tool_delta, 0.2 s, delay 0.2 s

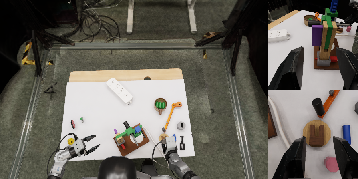R 178 1113 138, -9 74 67, 99 1 13, 37. L -197 973 125, 84 26 48, 50 -2 -87, 44. Camera 1196, -1 92 38, 100 1 0

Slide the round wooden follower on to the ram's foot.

R493497513498497502501 L492492480501502502501
